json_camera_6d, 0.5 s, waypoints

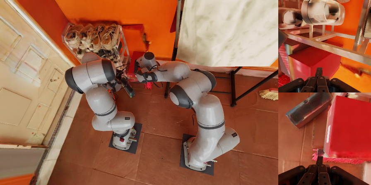R 42 -164 1235, -8 23 97, 8 -97 24, 0. L -162 -189 1252, 43 -52 74, -7 -83 -55, 0. Camera 1326, -12 -41 -91
{"right": {"position": [0.042, -0.164, 1.235], "rotation": [-0.993, -0.098, -0.061, 0.081, -0.968, 0.239], "gripper": 0.000}, "left": {"position": [-0.162, -0.189, 1.252], "rotation": [-0.902, -0.178, 0.394, -0.075, -0.833, -0.548], "gripper": 0.000}}

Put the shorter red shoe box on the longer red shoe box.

{"right": {"position": [0.071, -0.184, 1.253], "rotation": [-0.986, -0.166, -0.033, 0.155, -0.964, 0.218], "gripper": 0.000}, "left": {"position": [-0.146, -0.181, 1.295], "rotation": [-0.897, -0.245, 0.368, -0.025, -0.803, -0.595], "gripper": 0.000}}
